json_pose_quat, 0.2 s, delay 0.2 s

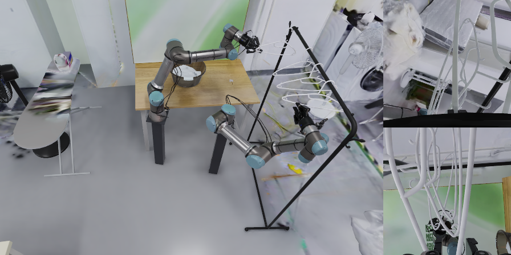R -262 -643 581, 96 29 3, 1 7 -100, 30. L 207 -424 632, -55 -82 -15, 18 -29 94, 7. Camera -1387 -127 1539, 65 5 -76, 16 -98 7
{"right": {"position": [-0.262, -0.643, 0.581], "rotation": [0.590, -0.547, 0.433, -0.406], "gripper": 0.030}, "left": {"position": [0.207, -0.424, 0.632], "rotation": [0.586, 0.752, -0.102, -0.283], "gripper": 0.007}}

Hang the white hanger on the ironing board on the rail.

{"left": {"position": [0.192, -0.495, 0.604], "rotation": [0.652, 0.695, -0.191, -0.237], "gripper": 0.000}}
